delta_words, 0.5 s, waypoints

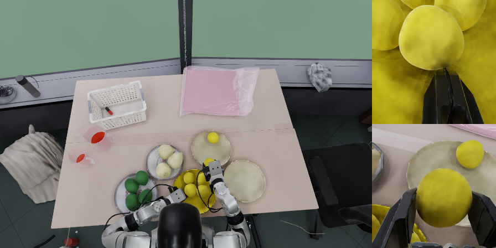R 99 1011 303, -22 45 87, 97 -3 26, 50. L -9 1083 171, 70 59 40, 48 1 -87, 0. Camera 1097, -1 90 44, 100 1 0

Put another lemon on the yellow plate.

R left 24 up 4 near 150 tipaway 9 ccw 18 tipright 1 close 20 L left 6 down 10 near 5 tipnear 2 tipleft 2
